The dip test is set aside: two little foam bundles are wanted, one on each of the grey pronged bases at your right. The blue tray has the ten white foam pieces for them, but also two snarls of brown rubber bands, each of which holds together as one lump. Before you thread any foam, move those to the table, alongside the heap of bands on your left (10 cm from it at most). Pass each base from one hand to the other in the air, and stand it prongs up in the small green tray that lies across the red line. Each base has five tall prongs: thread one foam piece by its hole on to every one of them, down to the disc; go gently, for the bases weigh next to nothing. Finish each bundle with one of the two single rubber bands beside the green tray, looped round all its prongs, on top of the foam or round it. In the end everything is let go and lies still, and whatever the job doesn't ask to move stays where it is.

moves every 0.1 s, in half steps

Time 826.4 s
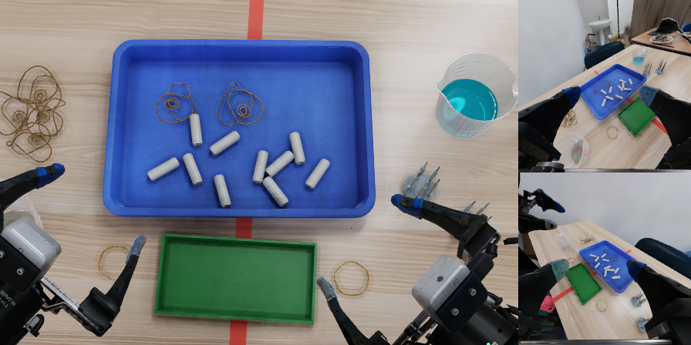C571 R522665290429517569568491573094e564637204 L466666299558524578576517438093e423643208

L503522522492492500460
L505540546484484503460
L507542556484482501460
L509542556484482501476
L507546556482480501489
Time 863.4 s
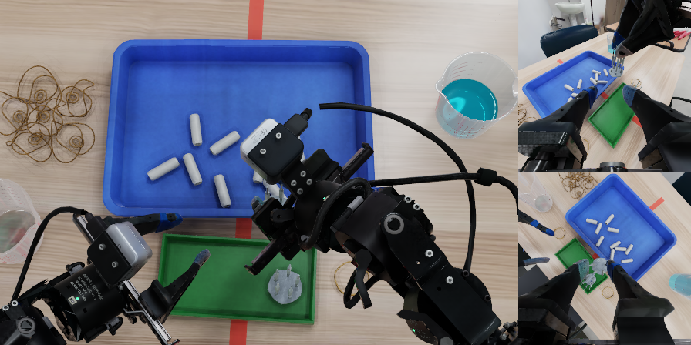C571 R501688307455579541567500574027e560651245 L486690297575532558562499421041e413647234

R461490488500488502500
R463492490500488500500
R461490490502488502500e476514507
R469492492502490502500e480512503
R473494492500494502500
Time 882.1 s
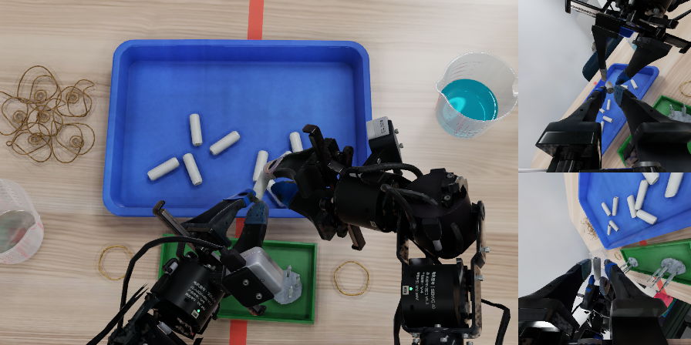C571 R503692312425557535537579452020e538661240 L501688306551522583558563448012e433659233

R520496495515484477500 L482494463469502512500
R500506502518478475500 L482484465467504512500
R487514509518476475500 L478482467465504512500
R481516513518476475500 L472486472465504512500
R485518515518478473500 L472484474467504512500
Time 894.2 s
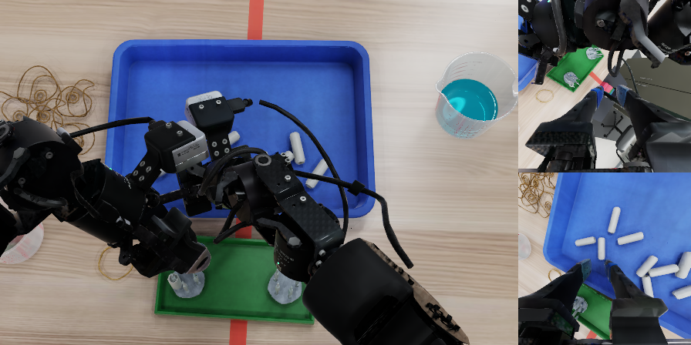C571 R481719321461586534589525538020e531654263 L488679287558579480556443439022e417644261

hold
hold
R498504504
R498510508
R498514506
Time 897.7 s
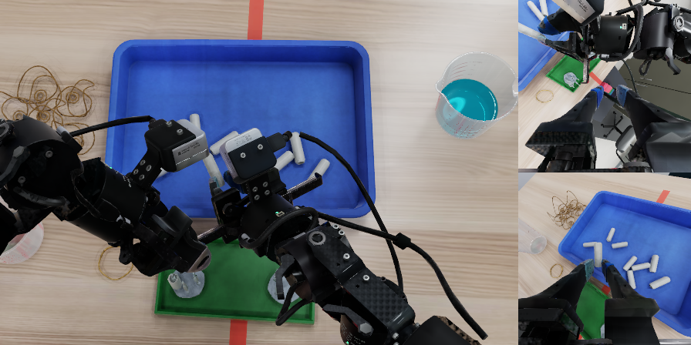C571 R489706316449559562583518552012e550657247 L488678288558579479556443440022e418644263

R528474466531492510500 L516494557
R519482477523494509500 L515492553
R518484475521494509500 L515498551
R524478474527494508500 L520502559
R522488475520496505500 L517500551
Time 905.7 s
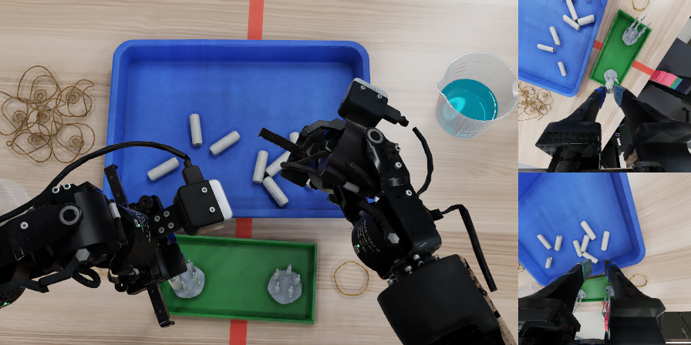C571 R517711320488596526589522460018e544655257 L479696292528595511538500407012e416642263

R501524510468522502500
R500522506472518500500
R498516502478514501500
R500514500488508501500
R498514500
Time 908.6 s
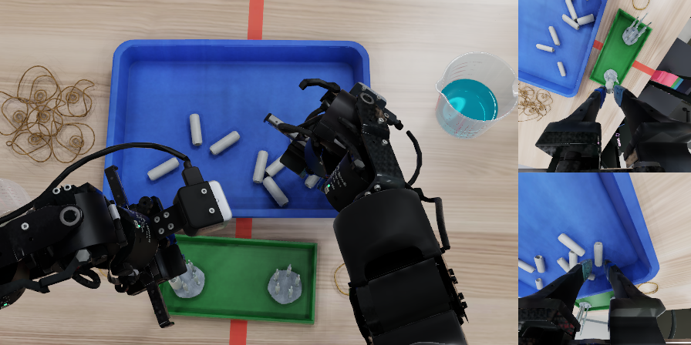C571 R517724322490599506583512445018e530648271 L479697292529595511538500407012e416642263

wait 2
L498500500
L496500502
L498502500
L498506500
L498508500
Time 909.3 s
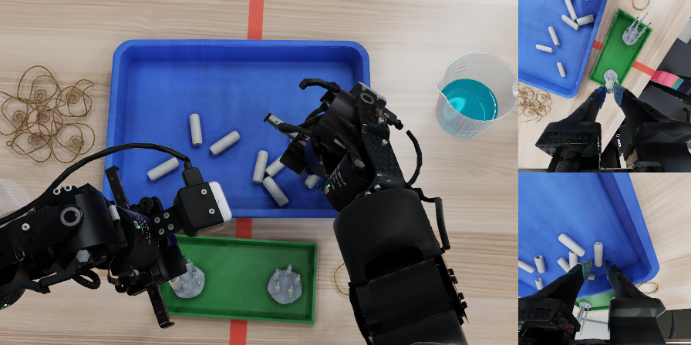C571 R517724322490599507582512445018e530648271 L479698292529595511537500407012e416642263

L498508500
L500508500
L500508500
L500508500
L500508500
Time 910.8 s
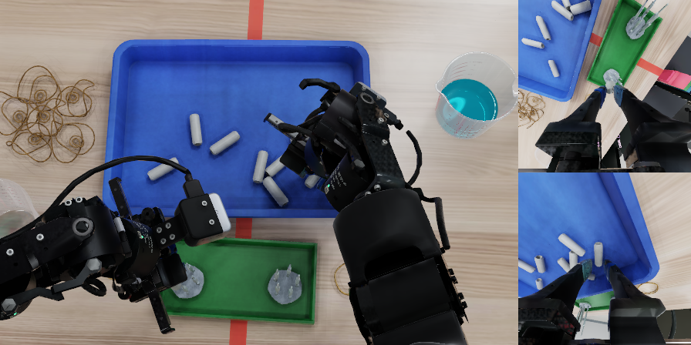C571 R517724322490599507582512445018e530648271 L478705292528595511537500407012e417645261

L500510502
L502504500
hold
hold
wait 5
R500500500500498500490 L500500500500500500514
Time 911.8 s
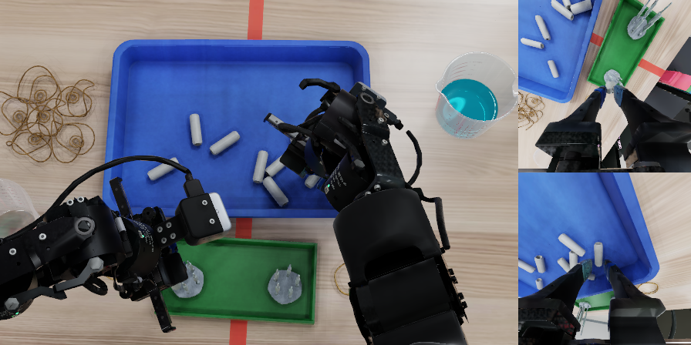C571 R517724322490599507583512445016e530648271 L479706292528595511538500407015e418645261

R500500500500500500490 L500500500500500500509
hold
hold
hold
hold
R502482498500500500506
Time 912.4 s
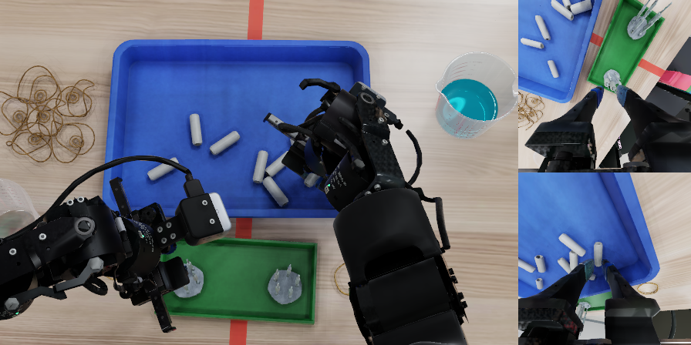C571 R516723323489599507582513445012e531649270 L479706292528595511538500407022e418645261

R502462498
R506462498514490497500
R506470496526482494500
R499476486530480494500
R495474484530480494500
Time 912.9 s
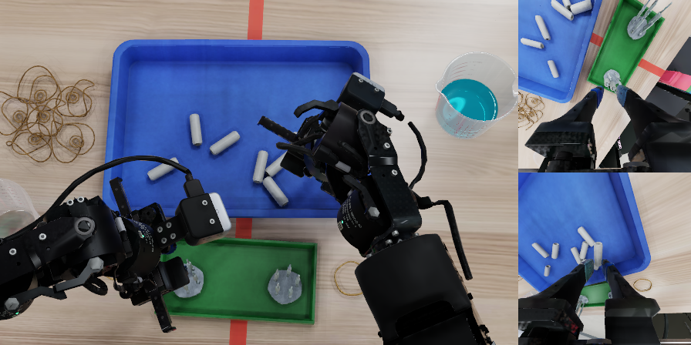C571 R516714322489597523588520457012e538655259 L479706292528595511538500407022e418645261

R493476484530480494500
R493478484530482494500e506524436
R493480480532480494500e500524432
R487480477530482496500
R485480477530480496500
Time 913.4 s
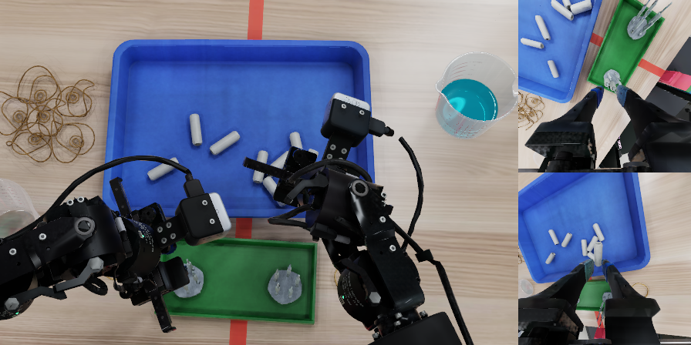C571 R514708319488587548595525479012e541660244 L479706292528595511538500407022e418645261

R491482479530480494500
R488486475530480494500e502506438 L500484500
R486486475530480494500e500502440 L500468500
R488488475526484496500 L513444509496504496500
R487486479524484495500 L517430521494506494500
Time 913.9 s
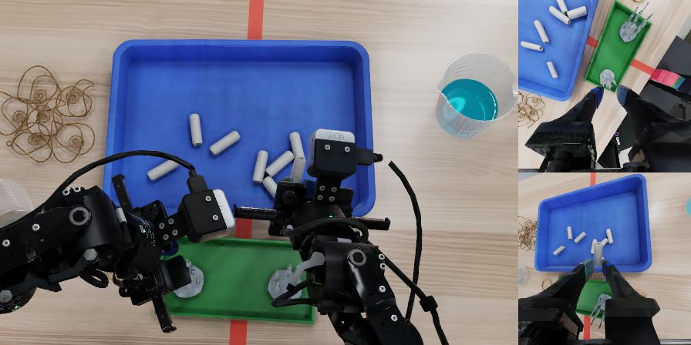C571 R511704315483573566597524499012e543661232 L480702291529596507536496407022e418645262

R493494482518488495500 L520436527496506492500
R489494481518486497500 L528444526494508492500
R491492481522484495500 L536444530492510493500
R491496479518486495500 L534450534496506492500
R491496481518486495500 L536454536494506494500
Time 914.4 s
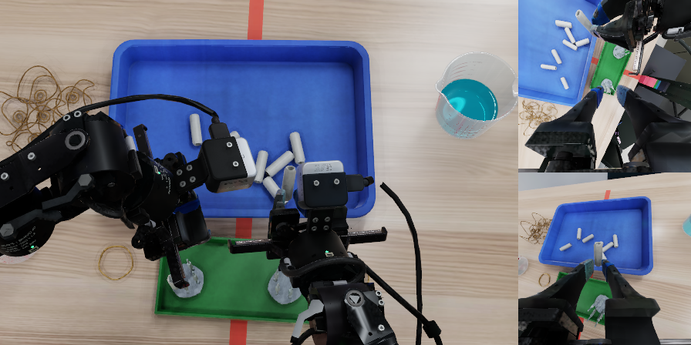C571 R508701311477559577597518515012e546659225 L487686297535594496528486405022e423642271

R489492481520484495500 L544456533490508495500e535472556
R489496479516486495500 L542458535494506492500e531466552
R489496479518488495500 L536486530494506496500
R489494481518486495500 L539506522492506496500
R491502479514488495500 L537510516492506494500
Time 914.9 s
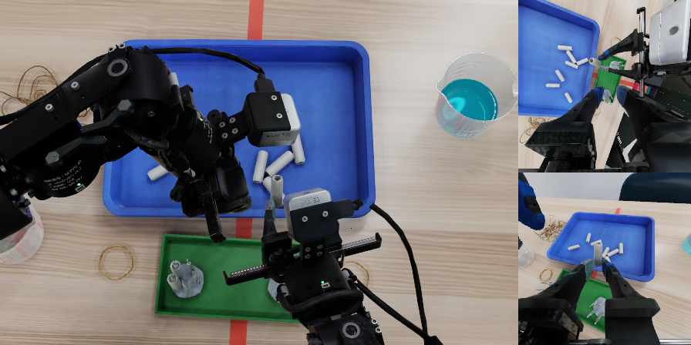C571 R505698308470547583595512528012e548657221 L497681303539591487522478405022e432639280

R495502486510492497500 L525504515494504496500
R491502481512488497500 L510508507e509490511
R491498481518486495500 L504512500e500492506
R491502479516486493500 L500514498
R495504484508492496500 L500508500
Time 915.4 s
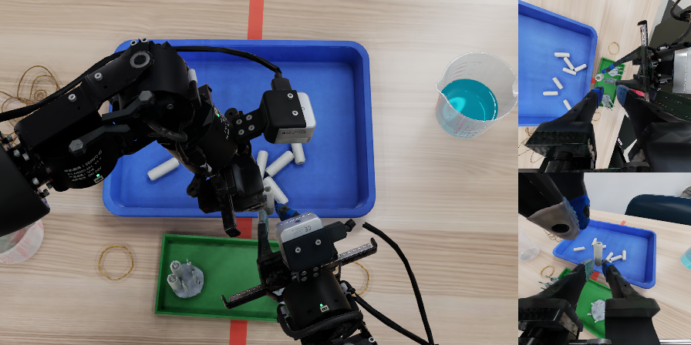C571 R503696305463535586593504538012e550656219 L501684304541590484519474405022e435638282

R495504486508492498500 L498502504
R493500484512490497500 L496502502
R493502480512490495500 L498500502
R493502480512490495500
R495504486506492498500
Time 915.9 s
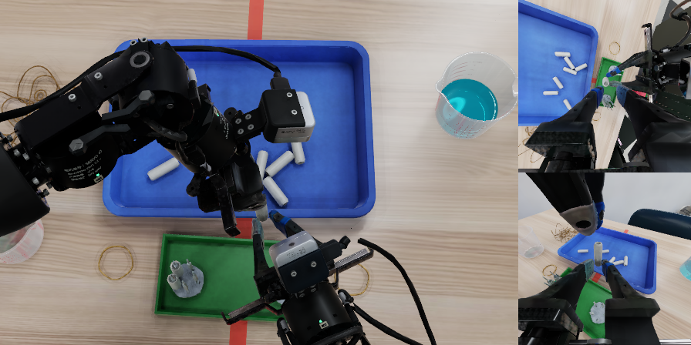C571 R501695303458526587590498544012e550656219 L501684304540590484519474405022e435638282

R500506492
R500504494
R500504494
R500504494
R500504496
R500504496
R500502496
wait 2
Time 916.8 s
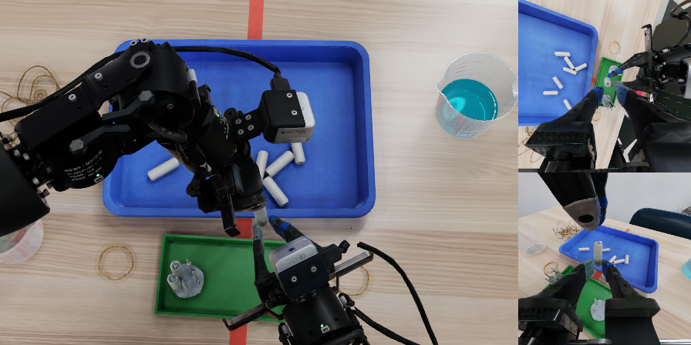C571 R501696302457526586589498545012e551655219 L501684304540590484519474405022e435638282

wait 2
L504510500
L506518500500500502500
L506520498
L508516496498502502500
L504514496
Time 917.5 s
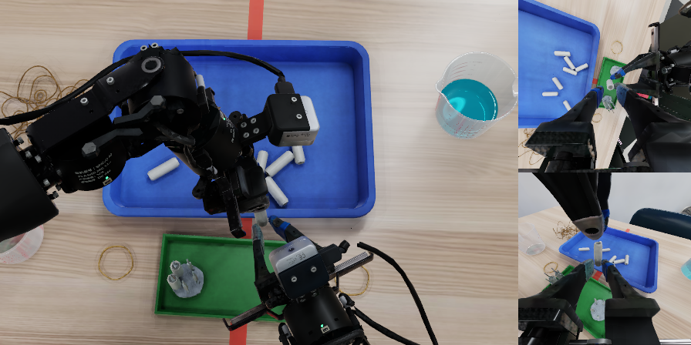C571 R501696302457526586589498545012e551655219 L502687305539591484520475405022e437639282

L504514496
L502516494
L504516492
L502510494
L502504496
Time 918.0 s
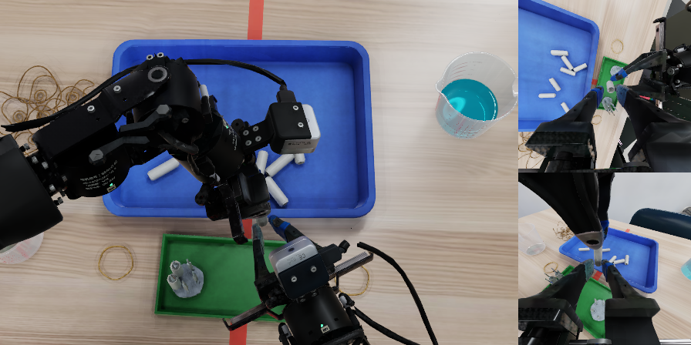C571 R501696302457526586589498545012e551655219 L502690304539591484520475405022e437640282

hold
hold
L502502498500500500487
L502502498500500500487
L500500500500500500494
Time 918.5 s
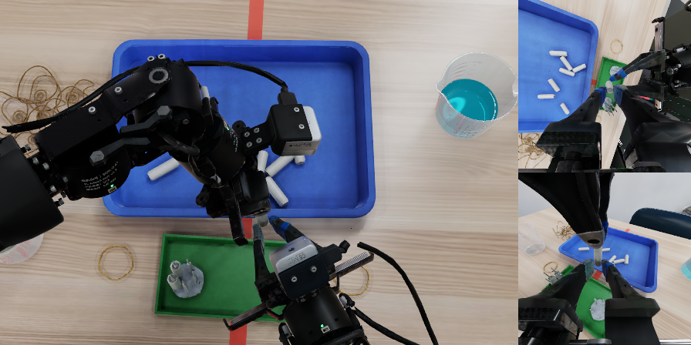C571 R501696302457527586589497545012e551655219 L502690304539591484520474405012e437640282

hold
hold
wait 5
R500500500502500500514
R500500500502500500508
hold
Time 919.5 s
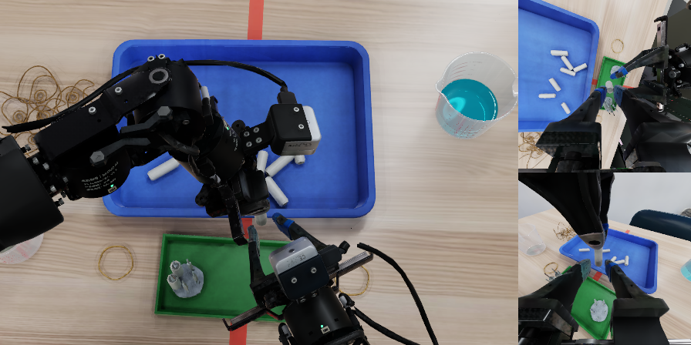C571 R501695302457525587589497545021e551655218 L502690304539591484520475405012e437640282

hold
hold
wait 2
R507496490 L500488502
R513492477 L498478504
R518490475492492493500 L482460495506496504500
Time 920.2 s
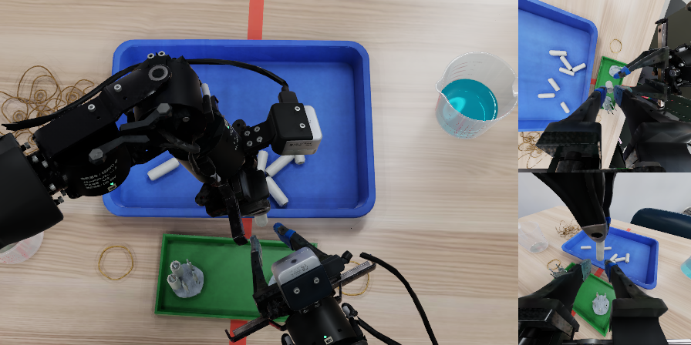C571 R502695299455528585588497547020e553654217 L502688303538591484520475405012e436639282

R523488481483484485500 L465446486514492505500
R518486493489488491500 L471460488512494503500
R514486503490488493500 L470484474510496503500
R518492507483482489500 L455496459512492505500
R521484517491486489500 L458502461508494506500
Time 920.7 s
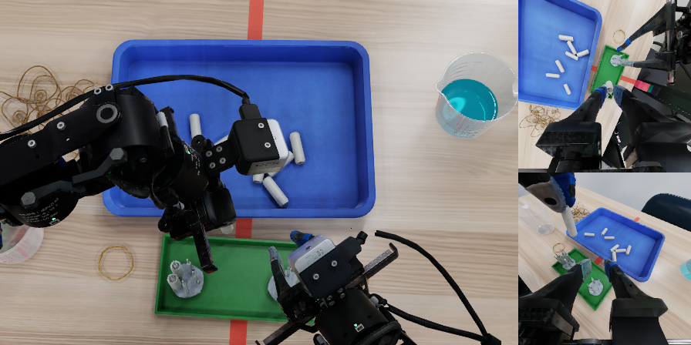C571 R506695296449543574581496558020e562648218 L493682299535594496528486405012e426637278

R519482523491488489500 L461512458508494504500
R517488521485482487500 L457520457512492505500
R517486523491486489500 L461522454506494506500
R517486523491488491500 L474530464506494504500
R513490519487486491500 L478540473510494505500
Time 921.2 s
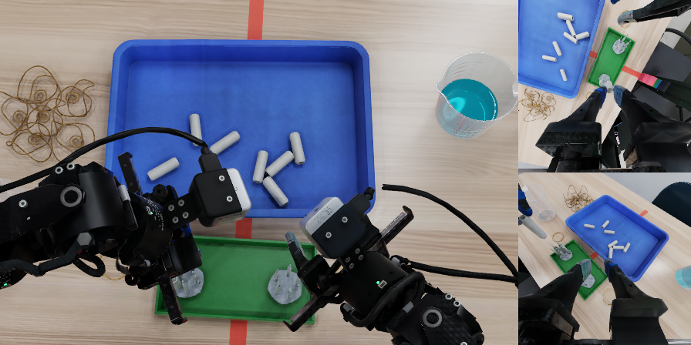C571 R510693300445558560572497570020e567646226 L484687290530595508535497407012e417638269

R513486523491488489500 L480544471506496506500
R509488517496492492500 L489528479502496502500
R511490517494490492500 L493524488e500522474
R515492519489486489500 L498524496e507526476
R515492523491488489500 L500524498
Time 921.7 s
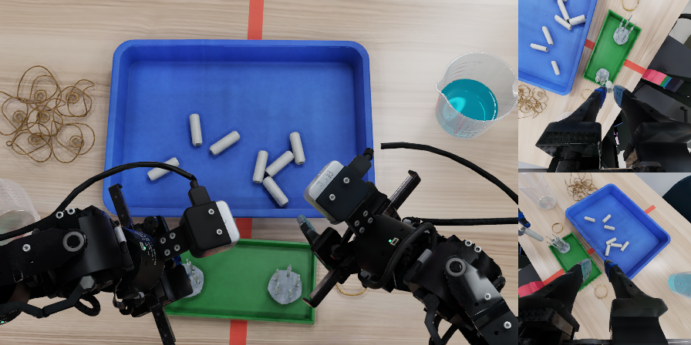C571 R513691304444568548564497577020e569645233 L481695287528595511538500407012e415641263

R511494517496494494500 L502514500
R509496511494494494500 L502506500
R509498511492490493500
R509494517494490492500
R509494515492492493500 Le503512490
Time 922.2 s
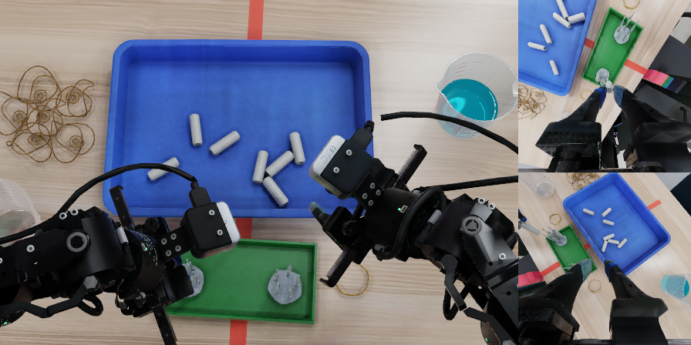C571 R516691307446575539557499582020e569645238 L481696287528595511538500407012e416642263

R505494514492492494500 Le503512490
R501494512498496498500
R498496506
hold
hold
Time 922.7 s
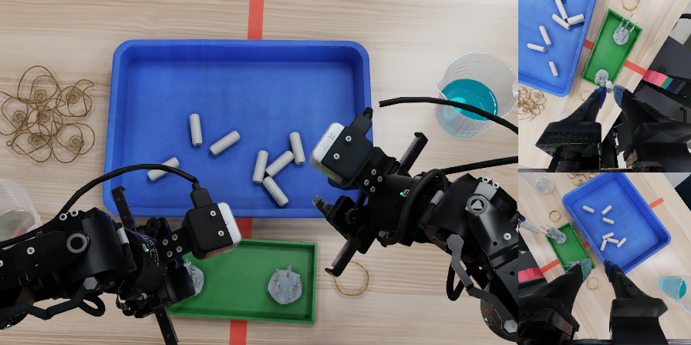C571 R517691308447576536555500583020e569644241 L481696287528595511538499407012e416643262

hold
R496498502
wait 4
L498500500
L496500498
L496504500
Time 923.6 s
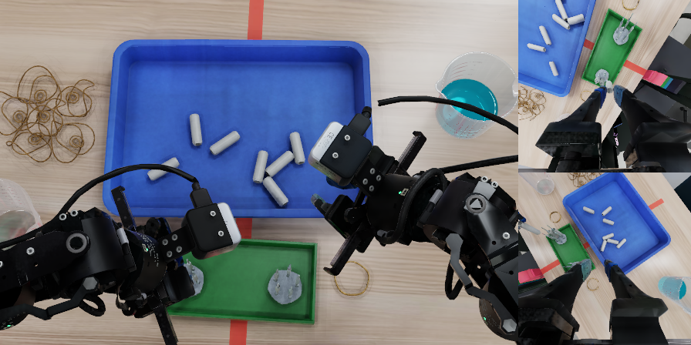C571 R516690308446576536555500583020e569645241 L481696287528595511538499407012e416643261

L498508500
L498506500
L498504498
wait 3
L498500502
L498504500
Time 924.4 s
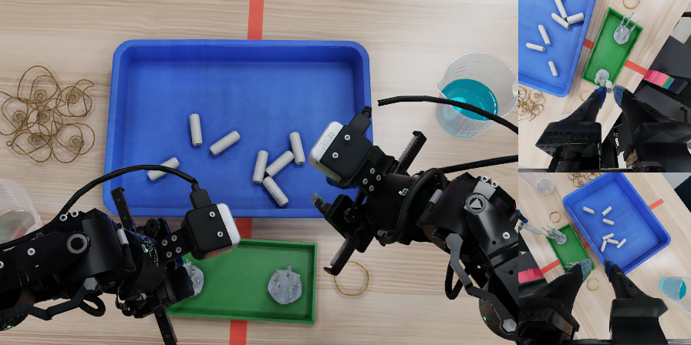C571 R516690308446576536555500583020e569645241 L481697287529595511538499407012e416644261

L498506500
L498508500
L498508500
L500508498
L500508498
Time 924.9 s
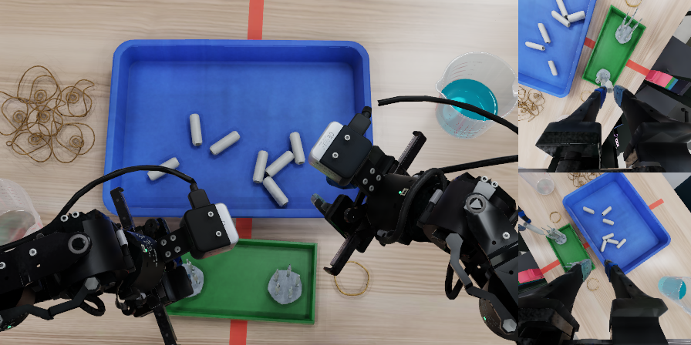C571 R516690308446576536555500583020e569645241 L481699287528595511538500408012e416644261

L500508498
L500510498
L500510498e505510490
L502512498e505512490
L504512500
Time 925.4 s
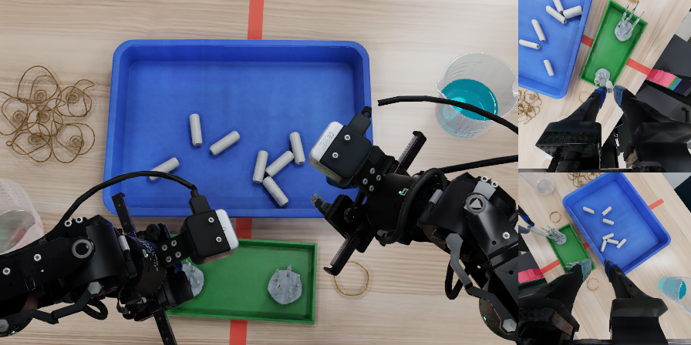C571 R516690308446576536555500583020e569645241 L480702287528595511538499407012e417645259

L502514500
L502508498
L500508498
L502512500
L500510500
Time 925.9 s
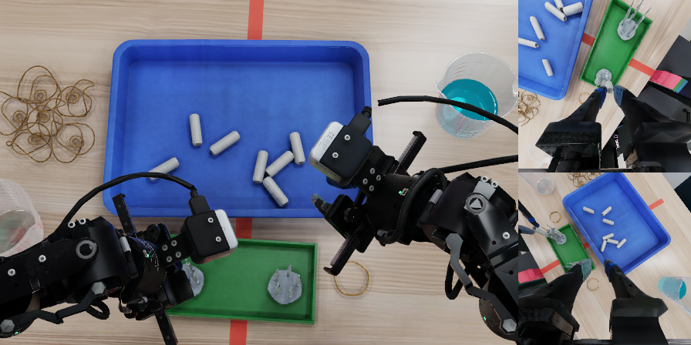C571 R516690308446576536555500583020e569645241 L480704287528595511538500408012e417646259

L502510498
L502514500
L502512500
L500504498
hold
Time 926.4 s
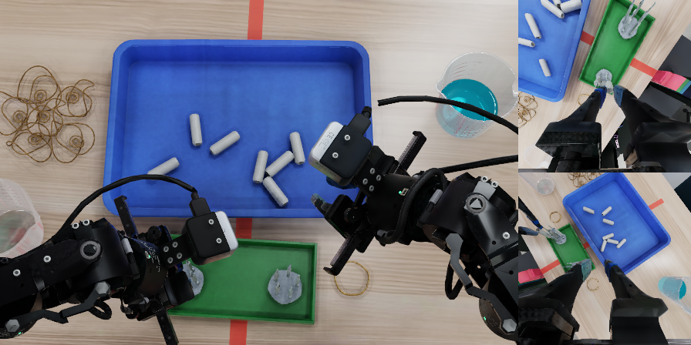C571 R516690308446576536555500583020e569645241 L480706287528595511538500408012e418646259

hold
hold
L502500498500502500509
L502500500500502500509
L500500500500500500506
hold
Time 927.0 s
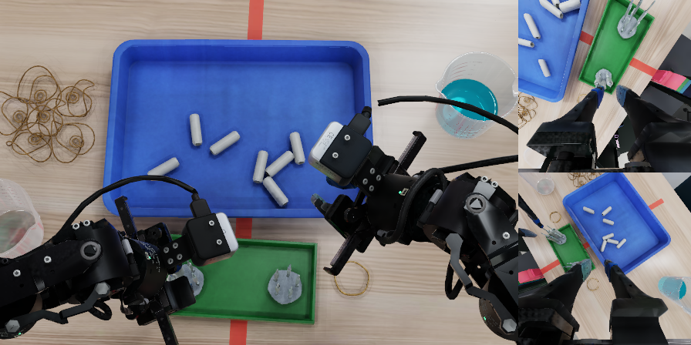C571 R516690308446576536555500583020e569645241 L480706287528595511538500407020e418646259

hold
hold
L502484500
L502468500
L493460524500496502500
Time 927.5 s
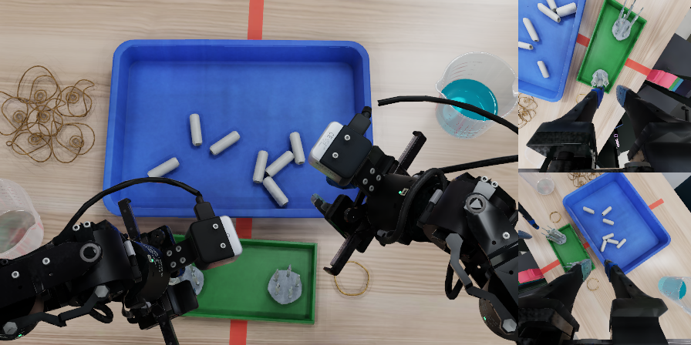C571 R516690308446576536555500583020e569645241 L481703286528596509537498407020e418646259

L479458555500492504500
L479470553502494504500
L475494556500492506500
L472510562498492506500
L474510560498492506500
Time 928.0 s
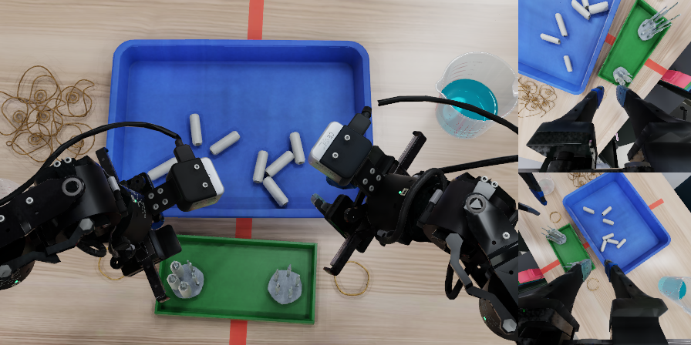C571 R516690308446576536555500583020e569645241 L476700298523597510542499409020e418644264

L479514557498492504500
L480522563498492504500
L477520557498490504500
L479524555498490504500
L479532557498492506500
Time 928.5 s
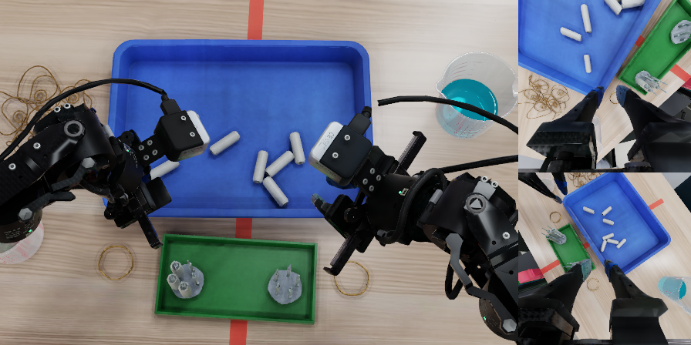C571 R516690308446576536555500583020e569645241 L470706313519598509548499412020e424644270

L481530549498492506500
L484532537498492504500
L490534527498494504500
L491532523498496504500
L493524520498496502500
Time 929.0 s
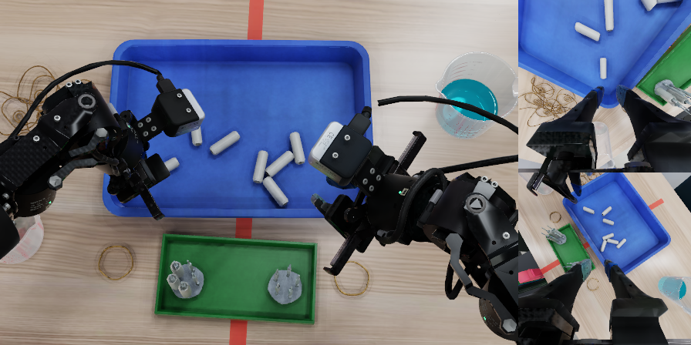C571 R516690308446576536555500583020e569645241 L468714321516598509552500415020e431645274

L493520516
L495514512498498502500
L496512506
L500512506
L500514502
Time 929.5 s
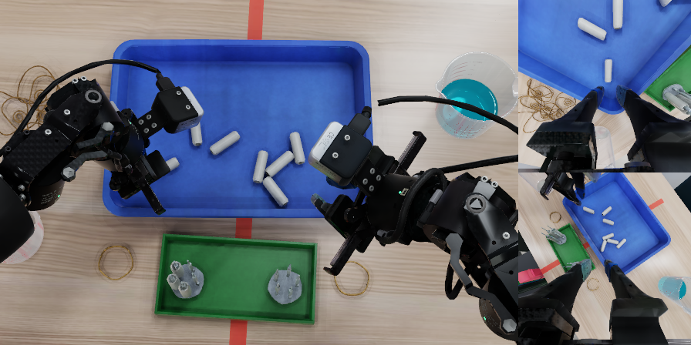C571 R516690308446576536555500583020e569645241 L467718323515599508554499416020e434645276

L500514502
L500512502
L498506500
hold
hold
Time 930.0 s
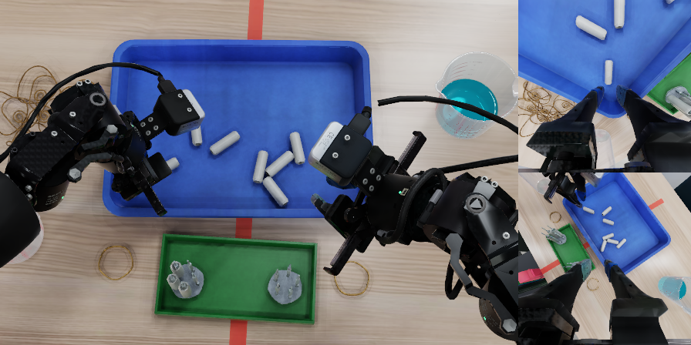C571 R516690308446576536555500583020e569645241 L467719323514599508554499416020e436646276

hold
L502504504
L506508506502498502500
L510510507
L510508507
L502510506
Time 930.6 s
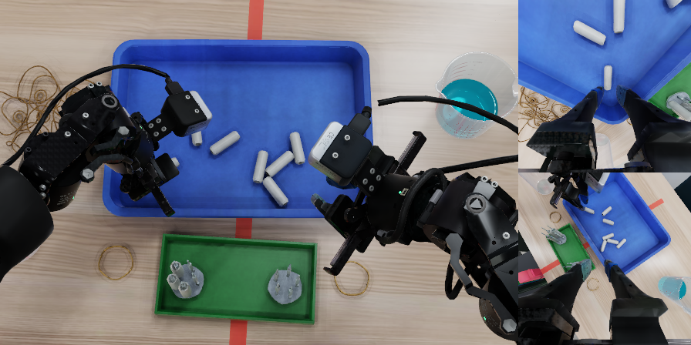C571 R516690308446576536555500583020e569645241 L469722324514599509554500416020e439646277

L500512504
L500514502
L502514502
L500510502
L498504502
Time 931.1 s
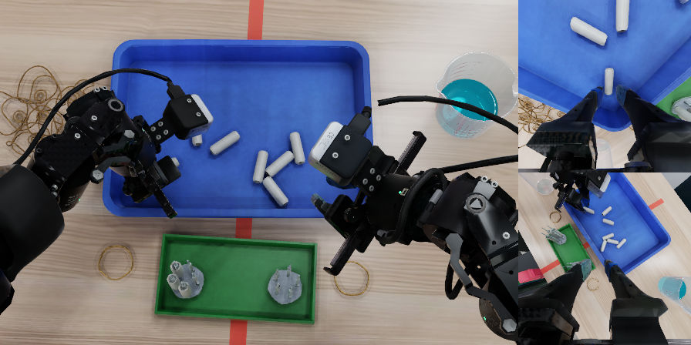C571 R516690308446576536555500583020e569645241 L469725324514599509554500416020e441647277

hold
hold
hold
L500500502500500500488
L500500502500500500488
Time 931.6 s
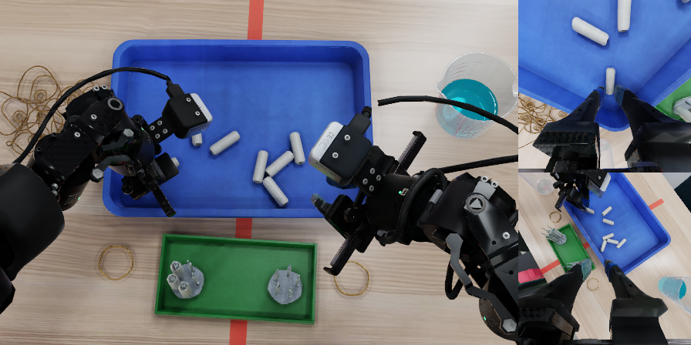C571 R516690308446576536555500583020e569645242 L469725325514599509554500416013e441646277

L502500500500500500494
hold
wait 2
R484488497489502511500 L500480498498500500506
R468478494477504519500 L498460496
R460474496475506524500 L504446494511504485500
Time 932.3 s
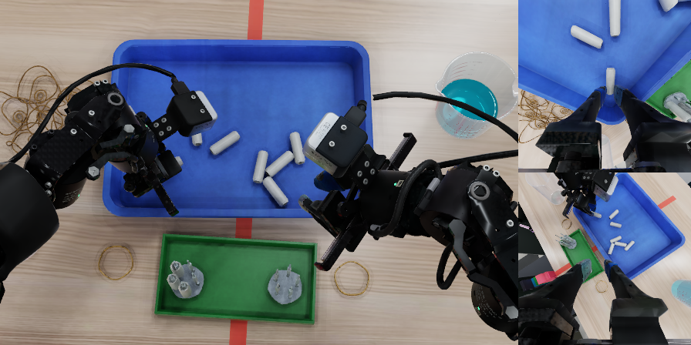C571 R513689307441575530556511582020e568645243 L470721324514599508553499415012e440646277

R462478498475508524500 L504440492522508475500
R462482496473508524500 L512446473524510470500
R460482498473508524500 L526448466524510468500
R458488497475508524500 L530454462524512470500
R456496495475508524500 L530458460524512472500
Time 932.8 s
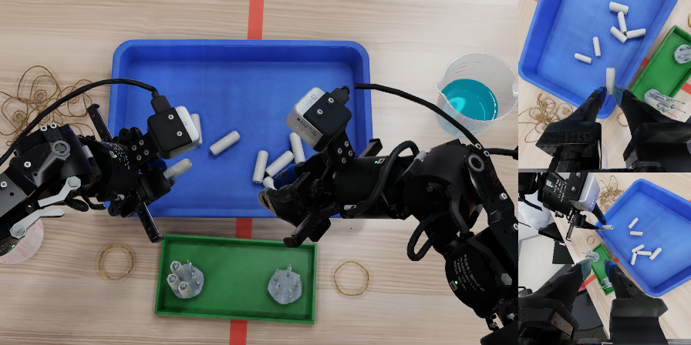C571 R500683305425564516554545572020e563648248 L476707317541587527545505411012e421645265

R457508493471508524500 L531464458524510472500
R460518494471508524500 L531466456522510471500
R478516495483504513500 L516480471511506483500
R488514495494500502500 L511484477511504487500
R490512497 L517480479517506483500
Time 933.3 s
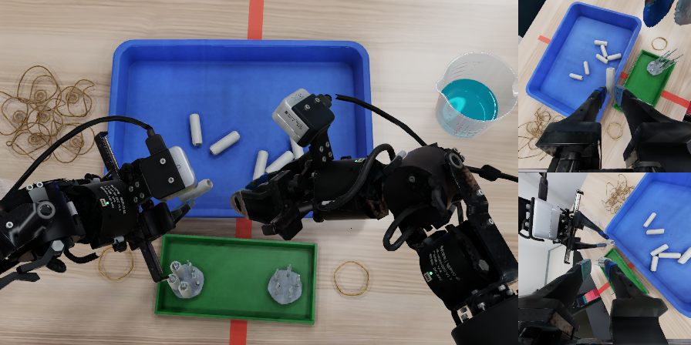C571 R494686304418556511550561562020e558651249 L483700309560571536541511409012e414644257

R488512497 L516484471513506483500
R494508496e484512493 L507492484507502492500
R498504498e485512491 L505494486508502494500
L507490488507504492500
L507494484506504494500
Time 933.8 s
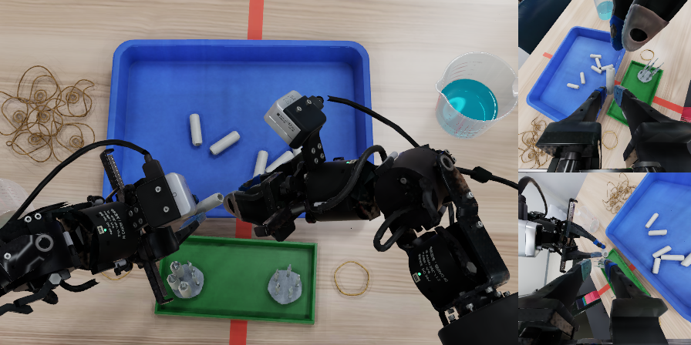C571 R492687305418556511550561562020e556653249 L486697305568562539539515409012e413644253

R500504496 L503494488506502496500
R500504496 L505494488506502494500
L503494488506502494500
L503496488506502494500
L502496492504502496500
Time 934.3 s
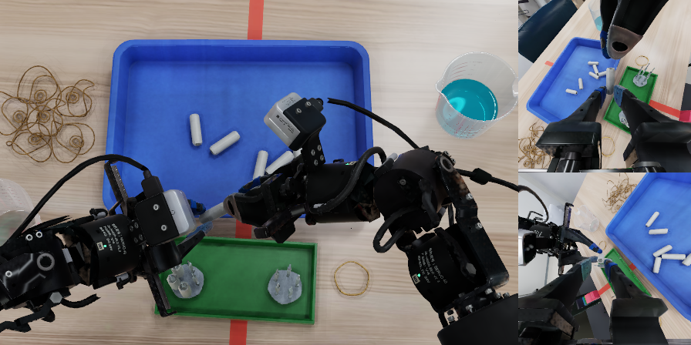C571 R492687304418556510550561562020e555653249 L489696303573556540538517409012e412644252

Re490508493 L498500496
Re490508495 L496500498
L496502498
L496502498
L496500500
